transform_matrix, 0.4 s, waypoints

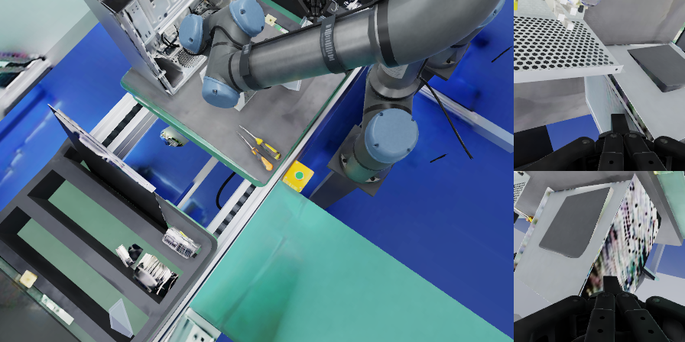R 346 1 206, -60 70 -39, -60 -71 -36, 0. L 348 177 206, -47 -51 -72, 26 -86 43, 0. Camera 100 626 1044, 15 -19 -97, -81 -58 -1
right matrix: 0.531 -0.602 -0.597 0.346 -0.017 -0.712 0.702 0.001 -0.847 -0.362 -0.388 0.206; gripper: 0.000
left matrix: 0.840 0.264 -0.475 0.348 -0.016 -0.862 -0.507 0.177 -0.543 0.433 -0.720 0.206; gripper: 0.000

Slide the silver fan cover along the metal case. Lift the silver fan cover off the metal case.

right matrix: 0.555 -0.587 -0.589 0.346 -0.029 -0.722 0.691 -0.014 -0.831 -0.366 -0.418 0.212
left matrix: 0.840 0.265 -0.473 0.348 -0.016 -0.860 -0.510 0.189 -0.542 0.436 -0.718 0.210
